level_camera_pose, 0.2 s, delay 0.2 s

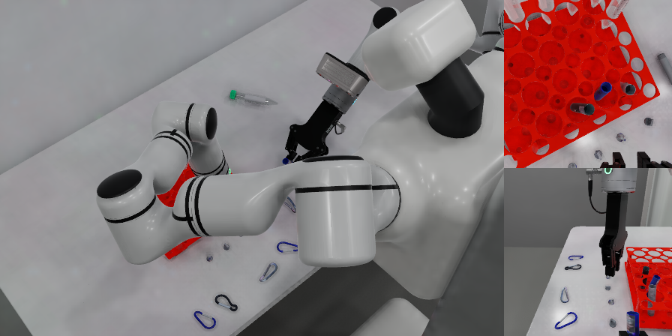R 79 1017 785, -59 57 -57, -70 0 72, 12. L -38 1041 670, 17 98 11, 94 -19 28, 20. Camera 1118, 0 80 60, 100 0 0
R520754446441557443430500572012 L491760418517598511594481528020

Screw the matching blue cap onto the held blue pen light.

R520754446441557443430500572000 L479771407499600501600501508019
